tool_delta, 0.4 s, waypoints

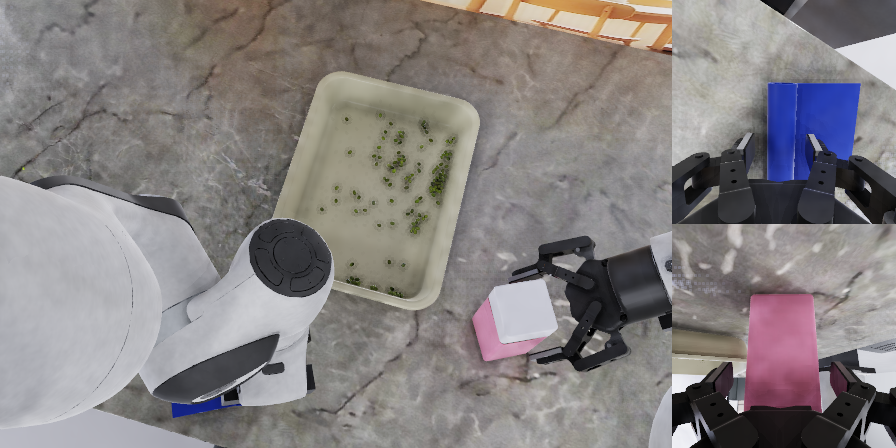R 221 799 199, -83 54 -15, 18 -1 -98, 85. L -113 843 165, -24 97 -5, -96 -24 -17, 46. Camera 871, 0 93 37, 100 0 0

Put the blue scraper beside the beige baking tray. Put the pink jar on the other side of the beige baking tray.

R500500502500500500496 L500500500500500500496
